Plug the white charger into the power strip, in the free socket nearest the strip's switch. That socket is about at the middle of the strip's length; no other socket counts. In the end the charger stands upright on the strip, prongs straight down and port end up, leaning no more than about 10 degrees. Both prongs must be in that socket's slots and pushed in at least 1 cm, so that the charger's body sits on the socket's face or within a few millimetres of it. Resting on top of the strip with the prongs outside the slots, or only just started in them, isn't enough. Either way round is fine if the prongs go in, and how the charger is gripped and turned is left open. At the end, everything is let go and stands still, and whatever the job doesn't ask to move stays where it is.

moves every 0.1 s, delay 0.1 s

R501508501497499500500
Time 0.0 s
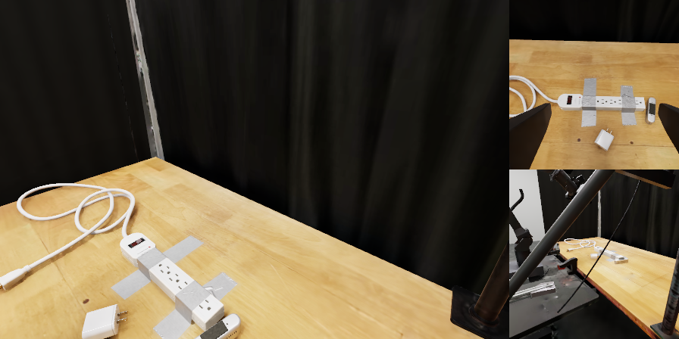C525 R431517309548562561579500438086

R501516503494498500500
R503533506487496501500
R504546510481493501500
R505554511477490501500
R505556511476489501500
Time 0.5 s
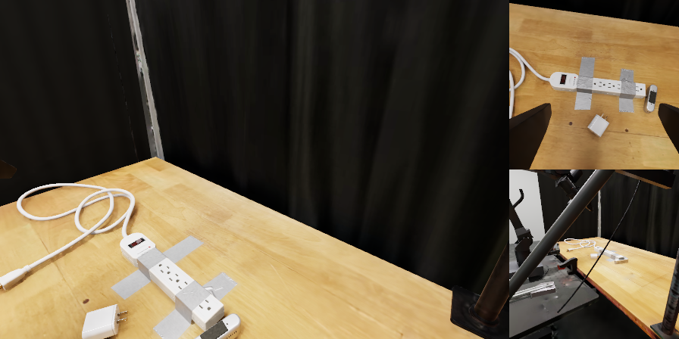C525 R432534312542577549584487448086

R505556512475488501495
R505556512474486501495
R505555512472484502490
R506555512471483503494
R505553511470481505487
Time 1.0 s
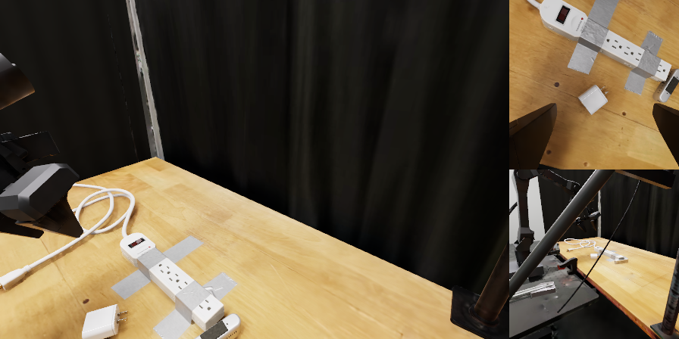C525 R434563318529594517595474481068

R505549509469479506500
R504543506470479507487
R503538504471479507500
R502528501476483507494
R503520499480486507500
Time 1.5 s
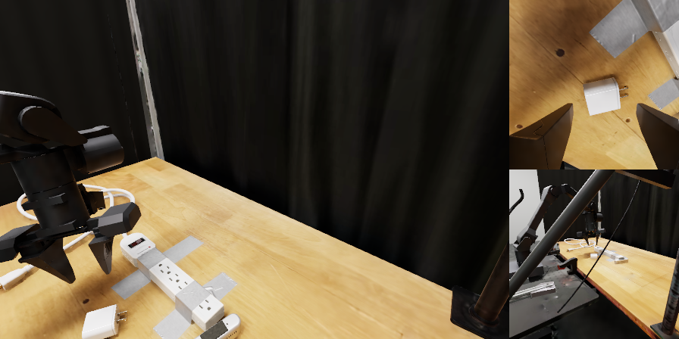C525 R436584320517596477596489526056

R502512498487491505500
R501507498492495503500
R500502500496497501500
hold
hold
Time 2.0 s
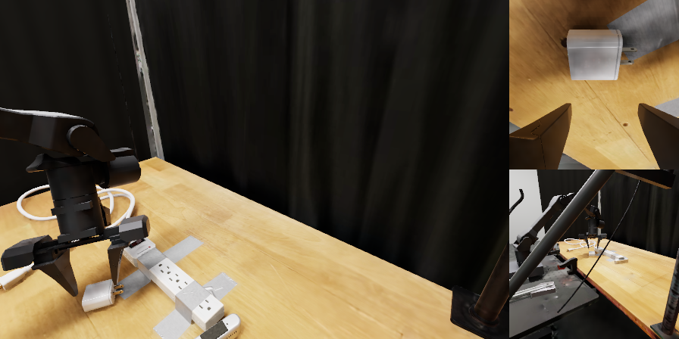C525 R436587319515593466594498535053

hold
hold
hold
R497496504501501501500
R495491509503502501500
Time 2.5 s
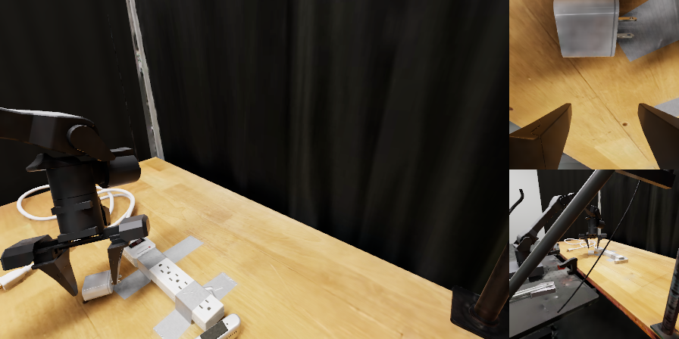C525 R436587320515593466593498535053

R486492522504500502500
R478495533504497502500
R478500534504497503500
R481504529504498502500
R488505518503500502500
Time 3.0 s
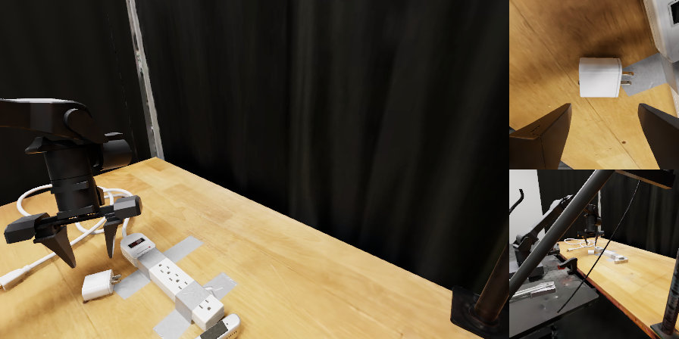C525 R428585334512595473593499538053

R493505510502502502500
R497503505
hold
hold
hold
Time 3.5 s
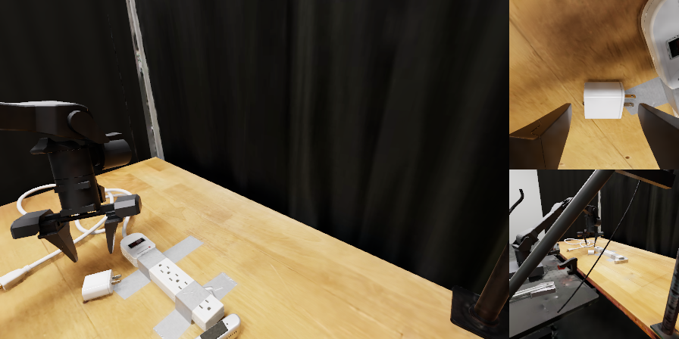C525 R426587336510596474593500536053

R500508498499500499500
R502515496498500499500
R503520495
R503519496
R503517496
R502512497
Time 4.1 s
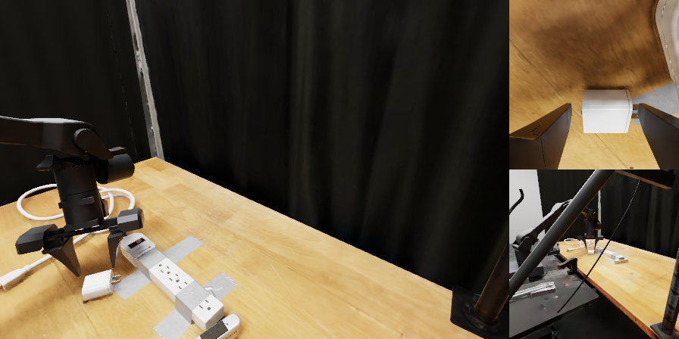C525 R427595334511596473593500536053

R501508498
R501507497
R501504499
R500504499
R500503499499500500460
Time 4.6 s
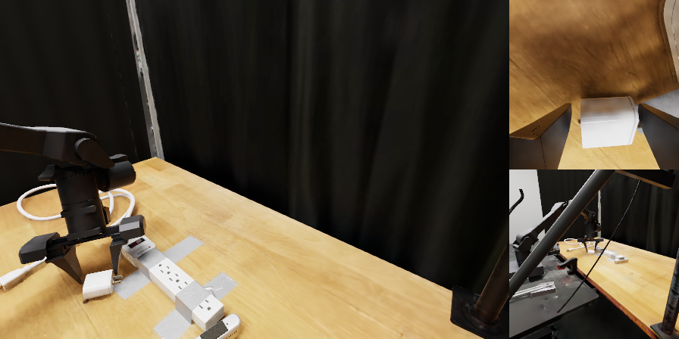C525 R427598333512595472593499536053

R500502499499500500460
R500499500500500500460
R500500500500500500462
R500500500500500500462
R500500500500500500462
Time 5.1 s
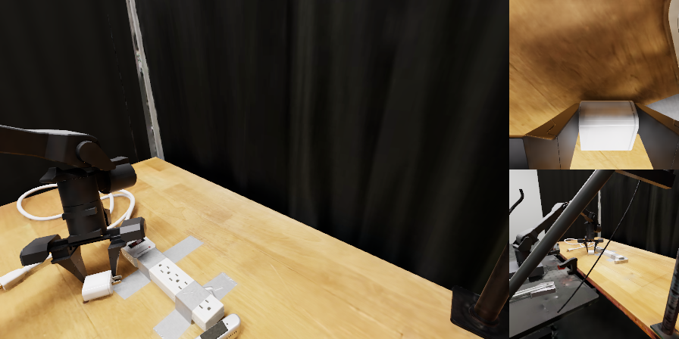C525 R427599333511595472593499536039

R500493499502501499490
R500485497503502499490
R501483497509506497490
R502485498515509495490
R503486499521512493490
R504485499523513493490
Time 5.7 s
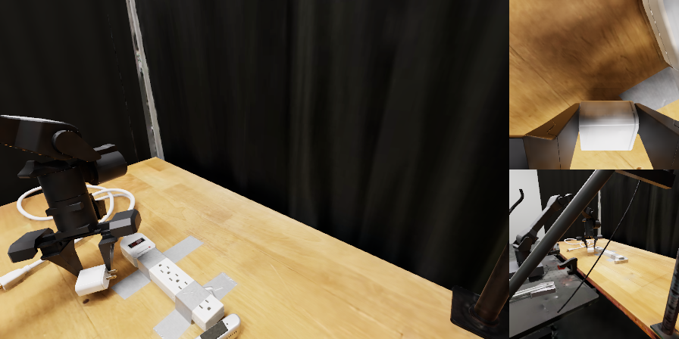C525 R428591332516598488596487525039

R506485499526515493490
R508486498528517493490
R508488497530517494490
R510489497531516494490
R510492498532515495490
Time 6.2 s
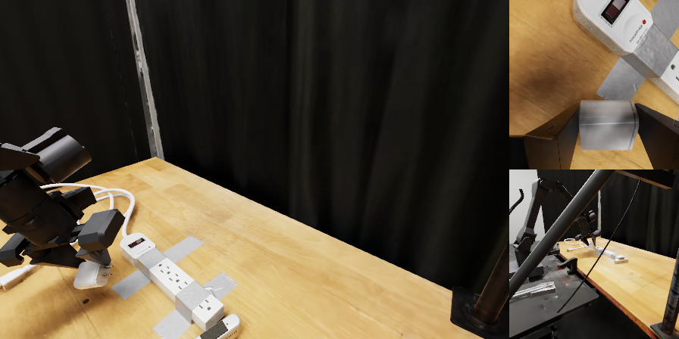C525 R432585330531591529595472487039

R510493498532515495490
R510496498533514496490
R510498498533512496490
R508501498533510496490
R507503499533509496490
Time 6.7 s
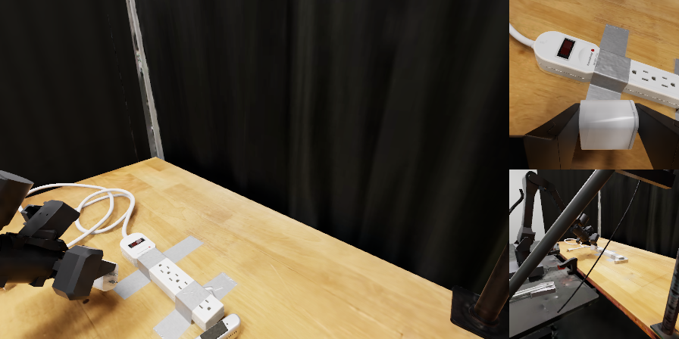C525 R437585329548561563586483451039

R505504500529506497490
R503505500525504498490
R502504500517502498490
R501504500511501499490
R501502500505500500490
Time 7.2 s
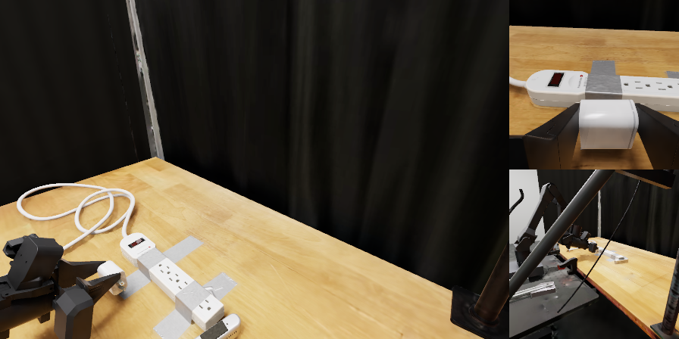C525 R438588329555532577581500442039

hold
hold
hold
hold
R500502501
R500506500
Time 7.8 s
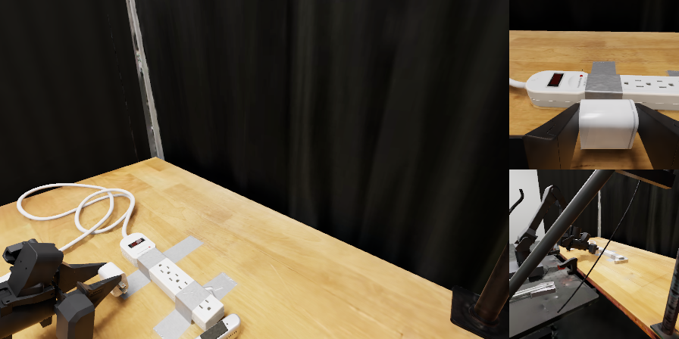C525 R438588329555531577581501442039

R500507500
R500507500
R500505501
R500504501
R500502501
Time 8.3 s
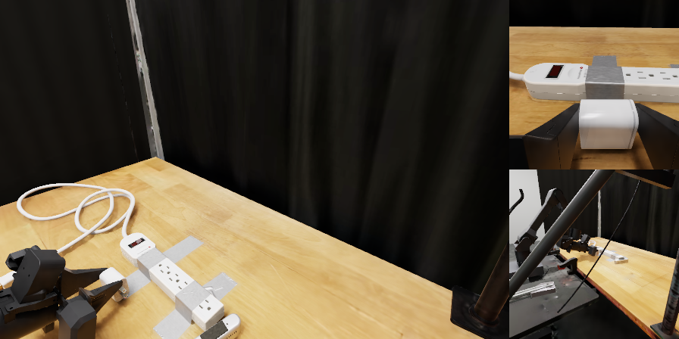C525 R438591329555531578581501442039

R501501500
R501501500500500500514
R500500501500500499508
R500501500500500500508
hold
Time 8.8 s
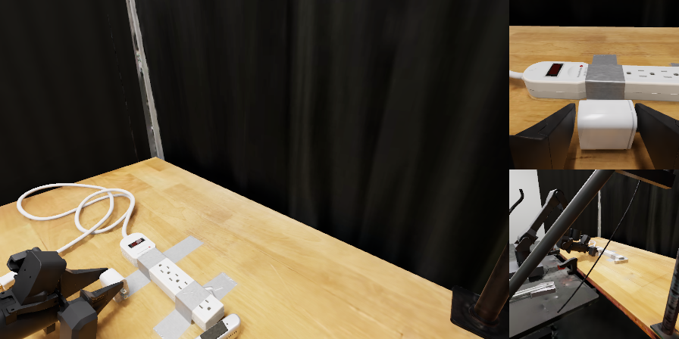C525 R438592329555531578582501442048

hold
hold
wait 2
R498493499499500500509
R498487498498500499509
R498487498490499498506
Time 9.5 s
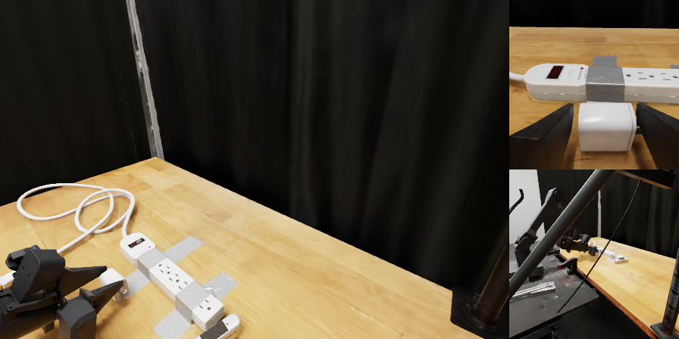C525 R438589329555531577582500442057

R498490498483498497500
R498490499477496495500
R498490499475494495500
R498490500471492494500
R497491500469491494500
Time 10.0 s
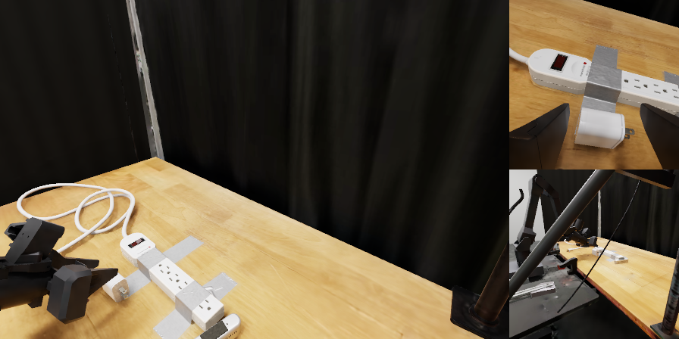C525 R437584328551556565585474455057

R498493500468489494500
R498495501468487495500
R498497501468485496500
R497498501468484496500
R498500501469483497500
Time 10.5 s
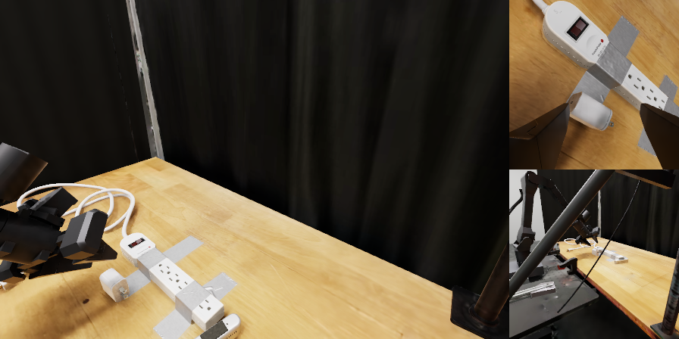C525 R435582329544582538588453499057

R498500501470482498500
R498502501470481499495
R498503502470481500495
R499504501471480501500
R500504501472480502500
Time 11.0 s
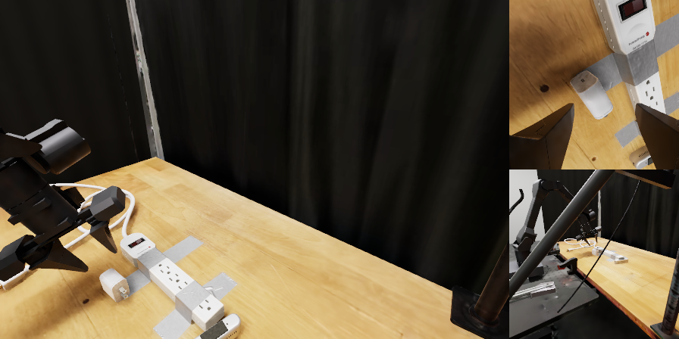C525 R434583330536593505580466550050

R499505500474481503500
R500504500477483503500
R500505499480486503500
R500504499482487503500
R500503500488491503500
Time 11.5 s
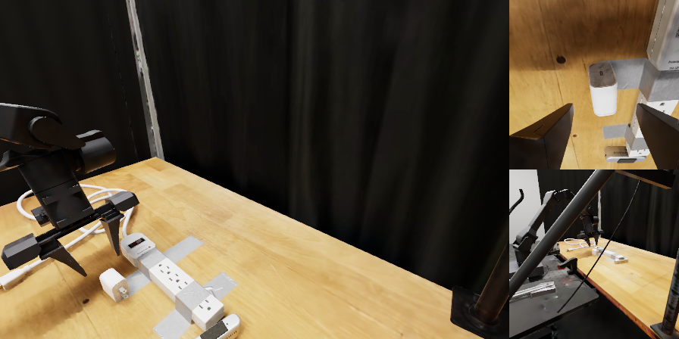C525 R434585330533592479562496578050

R500502500492494502500
R500501500497497501500
hold
hold
hold
